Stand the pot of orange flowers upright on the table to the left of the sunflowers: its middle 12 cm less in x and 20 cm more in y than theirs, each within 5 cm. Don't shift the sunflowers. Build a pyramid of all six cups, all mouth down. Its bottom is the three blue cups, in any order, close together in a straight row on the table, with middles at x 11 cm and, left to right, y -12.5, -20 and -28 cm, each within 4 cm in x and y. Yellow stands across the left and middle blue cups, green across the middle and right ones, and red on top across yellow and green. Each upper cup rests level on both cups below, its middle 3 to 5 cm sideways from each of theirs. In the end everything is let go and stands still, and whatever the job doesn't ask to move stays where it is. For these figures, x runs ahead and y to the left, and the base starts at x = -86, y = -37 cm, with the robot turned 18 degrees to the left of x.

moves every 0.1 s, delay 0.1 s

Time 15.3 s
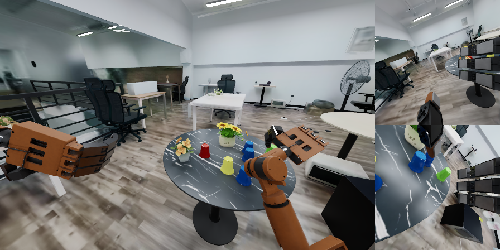C524 R608592382483582555412463529074e578631284 L397573351474519595591471531087e340595289 E500523

B514514500
B514514500
B515514500
B515514500
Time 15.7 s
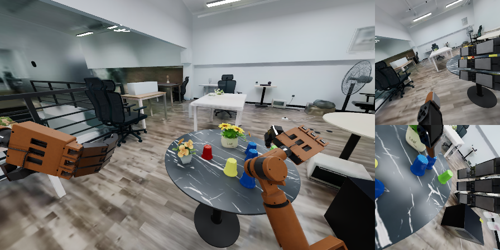C522 R609588387483582555412463529074e580626289 L398569356474519595591471531087e341591294 E500523

B515514500
B514514500
B514514499
B514514500
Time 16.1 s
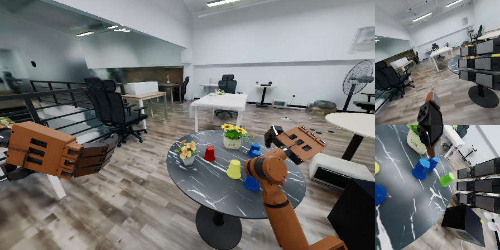C522 R608587383485582555413463531074e576626286 L396568358477519595591471528087e338590298 E500523

B514514499
B514514500
B514514500
B511510500
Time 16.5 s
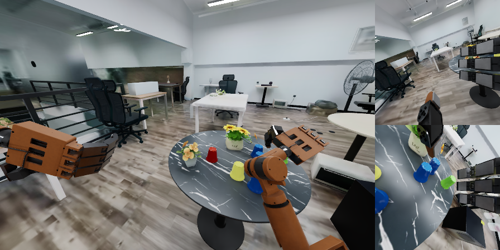C522 R608588388483582555412463529074e579627290 L397569357474519595591471531087e341591296 E500523

B507507500
B504504500
hold
hold
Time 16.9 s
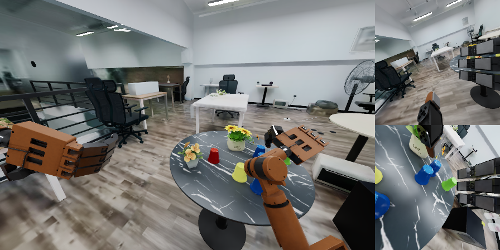C522 R611585389483582554411463528074e582624290 L400566355473519594590471532087e344589293 E500523

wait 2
R500502503497499499500e500499502
R497508509491496497500e501496505
R494514516484493494500e503493509
R493518521479491492500e504490512
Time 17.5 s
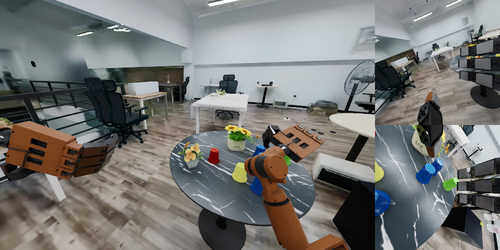C522 R609589392484590541408471527074e583622292 L400566355473519594590471532087e344589293 E500523

R494518522477490491500e504488514
R494515521478489489500e504488514
R495510519481489490500e504489512
R497506514485491492500e503491510
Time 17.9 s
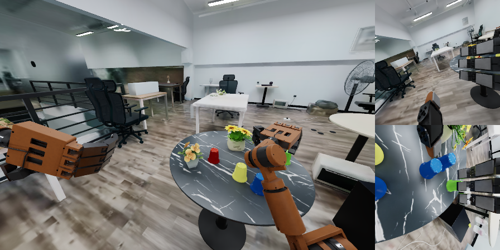C522 R607595400496600508402494518074e584618297 L400566355473519594590471532087e344589293 E500523

R498503509492495495500e502494506
R498501504497498499500e501498503
hold
hold
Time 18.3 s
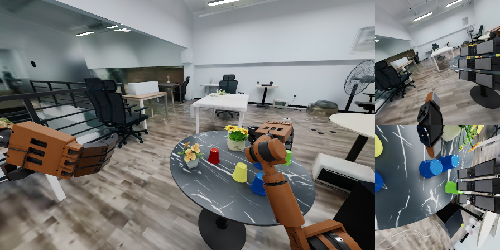C522 R606596403499600500401499513074e585616299 L400566355473519594590471532087e344589293 E500523

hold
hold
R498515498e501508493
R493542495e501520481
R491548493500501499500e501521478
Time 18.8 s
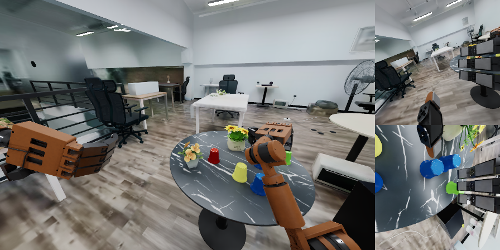C522 R605603402499600501401499513074e585619297 L400566355473519594590471532087e344589293 E500523

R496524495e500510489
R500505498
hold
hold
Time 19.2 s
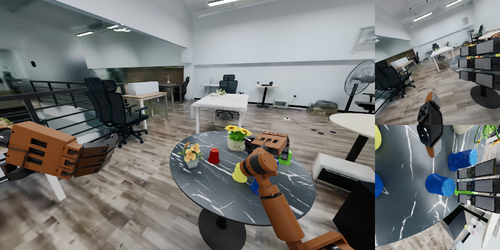C522 R604610401500600500401500514074e585623293 L400566355473519594590471532087e344589293 E500523

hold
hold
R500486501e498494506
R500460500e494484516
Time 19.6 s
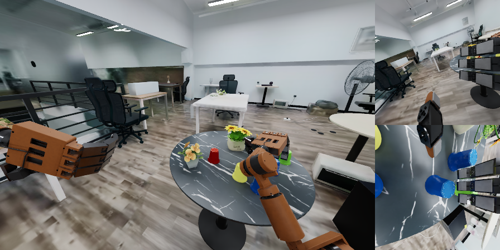C522 R604609401500600499401500515074e585621294 L400566355473519594590471532087e344589293 E500523

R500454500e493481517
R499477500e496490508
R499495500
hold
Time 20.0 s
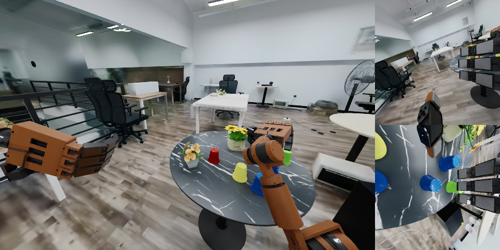C522 R604596401500600501401500515074e584618298 L400566355473519594590471532087e344589293 E500523

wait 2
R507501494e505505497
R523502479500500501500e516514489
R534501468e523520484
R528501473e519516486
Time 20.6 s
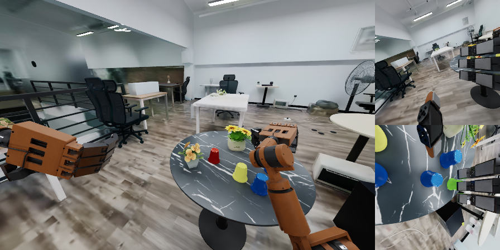C522 R612596393499600500401499514074e587621295 L400566355473519594590471532087e344589293 E500523

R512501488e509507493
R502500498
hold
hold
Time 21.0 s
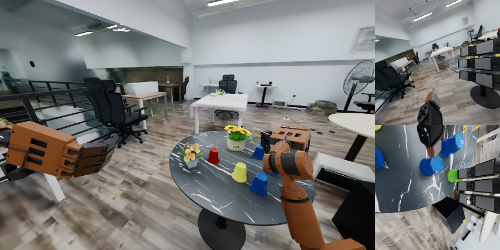C522 R616597390499600500401499515074e591625291 L400566355473519594590471532087e344589293 E500523

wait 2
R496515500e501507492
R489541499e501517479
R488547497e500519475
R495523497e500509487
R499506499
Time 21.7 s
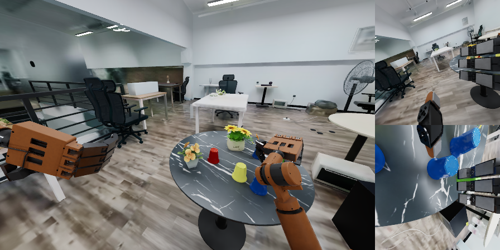C522 R612611389499600500401499515074e591629286 L400566355473519594590471532087e344589293 E500523

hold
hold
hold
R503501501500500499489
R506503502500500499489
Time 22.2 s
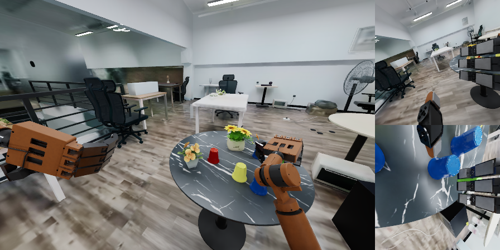C522 R612610390499600500401499514060e592629285 L400566355473519594590471532087e344589293 E500523

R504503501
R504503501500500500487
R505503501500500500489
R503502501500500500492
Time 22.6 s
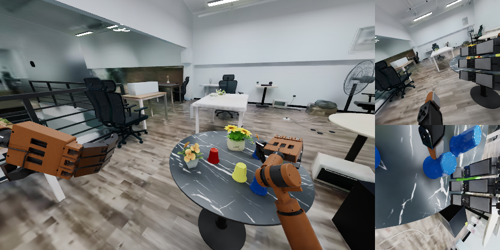C522 R614611390500600501401500514051e593630285 L400566355473519594590471532087e344589293 E500523

R501501500500500500490
hold
hold
hold
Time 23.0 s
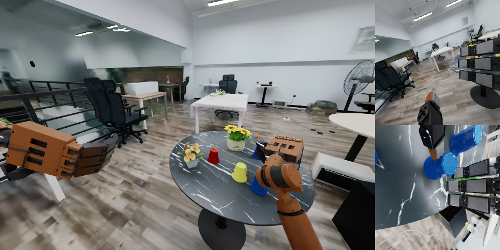C522 R614611390500600501401500514040e593630285 L400566355473519594590471532087e344589293 E500523

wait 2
R500498500
R500497500
R500492500
R500487500
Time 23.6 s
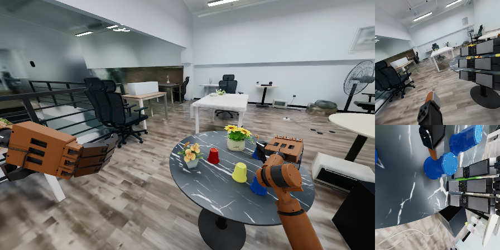C522 R614610390500600500401500514041e593629286 L400566355473519594590471532087e344589293 E500523

R499485501
R499488501
R499494500
hold
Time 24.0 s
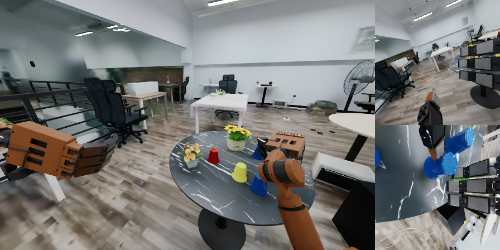C522 R614606390500600500401500515041e593628288 L400566355473519594590471532087e344589293 E500523

hold
hold
R533502489499506501500e512503497
R592502464499517501500e535508490
R601499455500519500500e540509487
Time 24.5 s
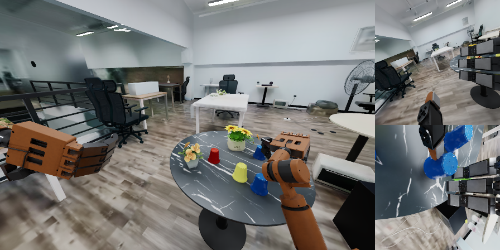C522 R630606385499600500403499524041e596628287 L399566354472519594590471533087e344589293 E500523

R550499475500510499500e521505492
R511500495
hold
hold
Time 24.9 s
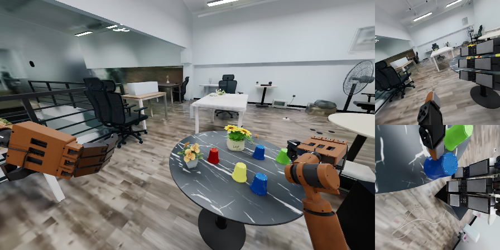C522 R645605377500600500406500534040e604630285 L400566355473519594590471532087e344589293 E500523

hold
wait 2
R500506500
R500511500
R501511499
